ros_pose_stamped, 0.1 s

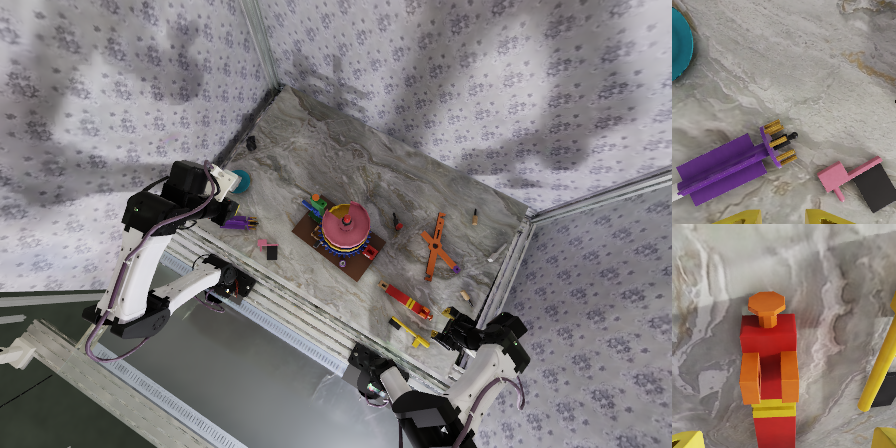R 224 -386 101, -1 28 -96, -99 9 4, 55. L 206 321 253, 39 1 -92, 3 -100 1, 13. Camera 168 -44 942, 20 11 -97, 50 -87 0
right_pose: {position: {x: 0.2240, y: -0.3858, z: 0.1013}, orientation: {x: -0.664, y: 0.734, z: 0.106, w: 0.091}}
right_gripper: {position: 0.0554}
left_pose: {position: {x: 0.2059, y: 0.3208, z: 0.2529}, orientation: {x: -0.980, y: -0.017, z: -0.198, w: 0.000}}
left_gripper: {position: 0.0128}

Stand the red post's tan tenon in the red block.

right_pose: {position: {x: 0.2318, y: -0.3796, z: 0.0727}, orientation: {x: -0.670, y: 0.731, z: 0.088, w: 0.094}}
right_gripper: {position: 0.0563}
left_gripper: {position: 0.0122}
